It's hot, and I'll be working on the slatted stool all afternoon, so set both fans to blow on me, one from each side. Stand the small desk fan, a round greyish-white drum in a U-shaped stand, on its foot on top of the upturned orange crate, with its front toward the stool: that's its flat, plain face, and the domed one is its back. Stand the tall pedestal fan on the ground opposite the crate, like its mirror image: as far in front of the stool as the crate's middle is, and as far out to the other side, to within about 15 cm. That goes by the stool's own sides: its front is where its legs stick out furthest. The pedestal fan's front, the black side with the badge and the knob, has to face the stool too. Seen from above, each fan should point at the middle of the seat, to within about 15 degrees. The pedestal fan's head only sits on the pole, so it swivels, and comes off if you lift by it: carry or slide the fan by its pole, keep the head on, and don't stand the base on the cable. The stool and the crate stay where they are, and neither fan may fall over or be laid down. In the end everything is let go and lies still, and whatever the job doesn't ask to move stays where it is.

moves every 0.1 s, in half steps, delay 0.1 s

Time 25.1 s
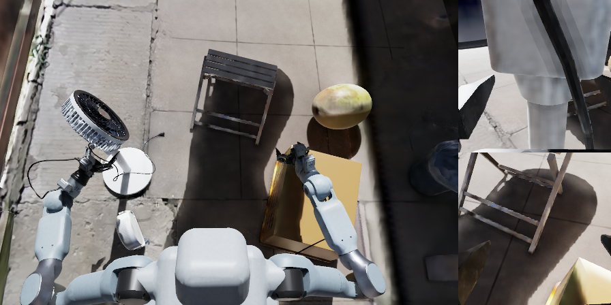C570 R577846386479558579597500526102e624804240 L394828378560496580580505440090e365799236

hold
hold
L496500493500498500505
L488500484500496500505
L474500467500494500500
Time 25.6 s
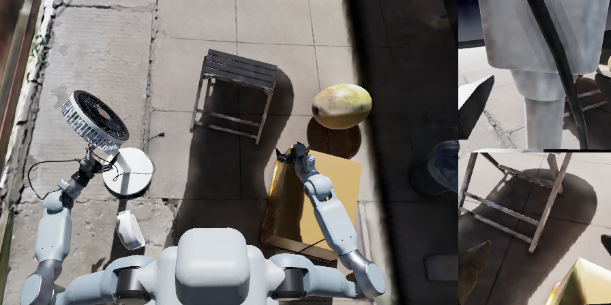C570 R577846386479558579597500526102e624804240 L394829376559496580580504441094e366798233

L464500455500492500500
L452504441500488502500e514496433
L446504432500486502500e524506423
L451510425496484499506
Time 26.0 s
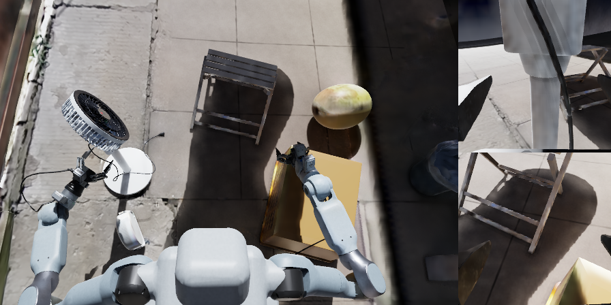C570 R577846386479558579597500526102e624804240 L385829365553496585585505447095e368796222

L463514424494482499506
L484530417488478501505
L501540410482476500500e560488389
L524550405477476497500e571484384
